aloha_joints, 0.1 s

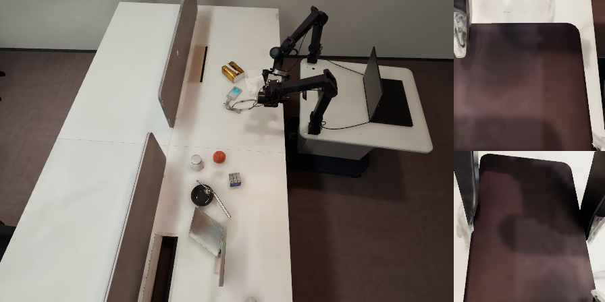R joints 47 105 75 -11 -30 -41, 282 119 155, 7 82 -57, 97 8 23, 87. L joints 3 90 68 -64 44 87, 292 193 142, 4 -70 -71, -100 -8 2, 86. Camera 421 1155 1258, 6 -45 -89, -99 -14 0
[0.044, 1.577, 1.190, -1.117, 0.774, 1.522, 0.98, 0.827, 1.832, 1.313, -0.191, -0.526, -0.723, 0.99]

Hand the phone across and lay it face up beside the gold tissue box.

[0.044, 1.577, 1.190, -1.117, 0.775, 1.522, 0.52, 0.841, 1.876, 1.336, -0.164, -0.500, -0.701, 0.99]
